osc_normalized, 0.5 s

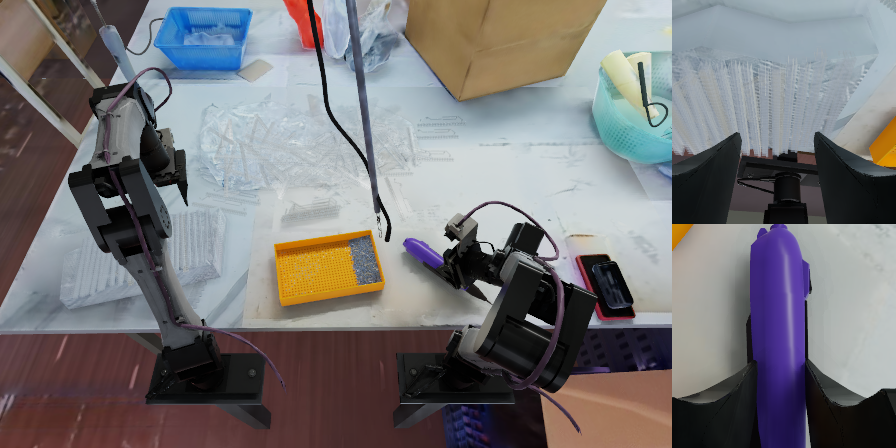R 234 -255 34, 58 58 -58, 71 -71 0, 31. L 339 359 140, -2 -1 -100, 28 -96 0, 55. Camera -173 -2 838, 54 0 -84, 0 -100 0

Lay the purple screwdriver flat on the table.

[-0.007, 0.010, -0.074, 0.001, 0.002, 0.009, 1.00, 0.000, 0.000, 0.000, 0.000, 0.000, 0.000, -0.29]
